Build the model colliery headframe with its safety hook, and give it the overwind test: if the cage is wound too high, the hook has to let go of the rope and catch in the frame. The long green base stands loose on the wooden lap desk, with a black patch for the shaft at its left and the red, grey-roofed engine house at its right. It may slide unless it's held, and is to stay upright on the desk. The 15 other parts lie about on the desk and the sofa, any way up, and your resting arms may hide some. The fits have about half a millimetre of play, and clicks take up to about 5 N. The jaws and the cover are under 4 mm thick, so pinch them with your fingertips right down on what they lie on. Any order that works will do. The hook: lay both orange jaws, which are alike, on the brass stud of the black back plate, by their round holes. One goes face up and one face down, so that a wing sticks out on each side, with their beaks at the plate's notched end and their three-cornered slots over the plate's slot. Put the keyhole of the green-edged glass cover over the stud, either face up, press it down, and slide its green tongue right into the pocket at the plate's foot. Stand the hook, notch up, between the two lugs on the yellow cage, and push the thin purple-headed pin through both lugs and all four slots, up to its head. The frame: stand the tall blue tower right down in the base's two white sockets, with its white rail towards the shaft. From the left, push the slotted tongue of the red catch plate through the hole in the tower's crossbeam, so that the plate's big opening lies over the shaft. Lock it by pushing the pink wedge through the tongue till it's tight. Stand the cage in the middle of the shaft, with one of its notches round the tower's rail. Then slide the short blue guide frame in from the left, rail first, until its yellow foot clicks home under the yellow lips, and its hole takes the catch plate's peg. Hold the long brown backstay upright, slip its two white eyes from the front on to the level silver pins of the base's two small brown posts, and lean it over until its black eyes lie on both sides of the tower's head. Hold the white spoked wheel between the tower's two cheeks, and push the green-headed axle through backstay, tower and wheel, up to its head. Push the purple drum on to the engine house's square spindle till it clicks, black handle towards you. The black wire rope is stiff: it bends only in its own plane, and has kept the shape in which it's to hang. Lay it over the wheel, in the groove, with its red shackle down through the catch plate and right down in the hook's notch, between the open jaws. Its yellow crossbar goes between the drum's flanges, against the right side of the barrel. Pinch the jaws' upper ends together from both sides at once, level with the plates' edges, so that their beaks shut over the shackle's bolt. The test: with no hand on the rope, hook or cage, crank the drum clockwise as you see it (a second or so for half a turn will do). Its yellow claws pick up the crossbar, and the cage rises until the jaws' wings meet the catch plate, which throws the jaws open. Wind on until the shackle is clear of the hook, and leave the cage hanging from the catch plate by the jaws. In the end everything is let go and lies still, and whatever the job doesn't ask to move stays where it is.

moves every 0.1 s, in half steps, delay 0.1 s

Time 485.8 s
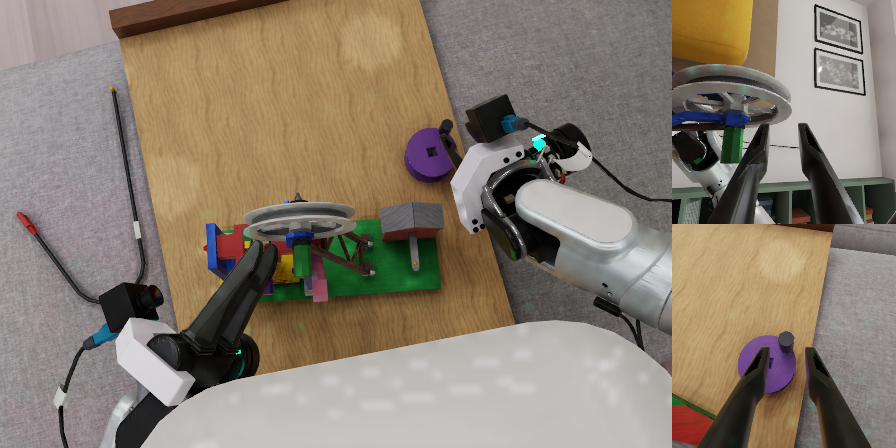C579 R528674308467565568590499544023e573627253 L486628271554477581466406496019e453646194

R498504502
R498504502
R496504501
R496504501
